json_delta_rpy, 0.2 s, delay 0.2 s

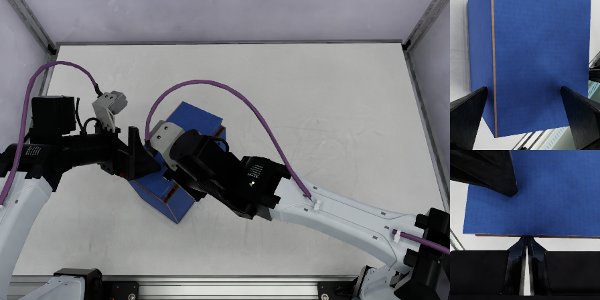R 224 91 205, 43 62 -66, 84 -55 2, 0. L 266 178 201, 40 -70 -59, -50 -70 50, 88. Camera -25 -3 869, 42 1 -91, 0 -100 -1

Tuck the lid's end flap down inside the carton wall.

{"right": {"position": {"x": -0.1, "y": 0.0, "z": 0.1}, "rotation": {"roll": -0.3, "pitch": 0.1, "yaw": 0.0}}, "left": {"position": {"x": 0.3, "y": -0.5, "z": 0.0}, "rotation": {"roll": 0.1, "pitch": -0.1, "yaw": 0.3}}}
